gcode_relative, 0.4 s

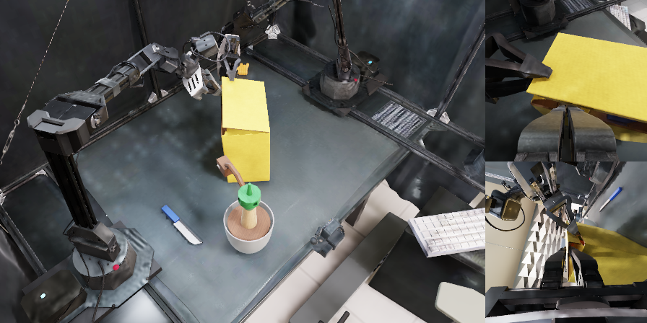R 121 -66 232, -72 69 0, 13 14 -98, 3. L 115 -16 223, -34 -63 -70, -88 47 0, 0. Camera -510 512 918, 45 -44 -78, -71 -71 0

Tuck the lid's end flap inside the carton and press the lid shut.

T1 G91 G1 X0.0 Y0.4 Z0.1 A0.0 B0.0 C0.0 S0.0
T2 G91 G1 X0.2 Y1.1 Z0.7
